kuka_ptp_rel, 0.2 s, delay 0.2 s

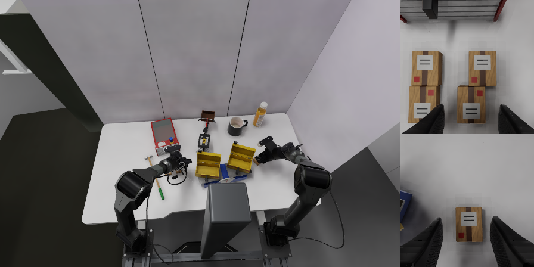R joints -13 105 -54 42 33 -78, 370 -316 71, 36 32 -87, 52 -85 -10, 45. L joints -38 108 -61 29 37 -71, 339 133 66, 35 8 -93, 22 -97 0, 50. Camera -127 34 1072, 55 -3 -84, -5 -100 0

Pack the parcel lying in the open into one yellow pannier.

R: PTP_REL {A1 0.06, A2 -0.01, A3 0.12, A4 0.14, A5 -0.13, A6 -0.13}
R: GRIP(46.1)
L: GRIP(50.1)
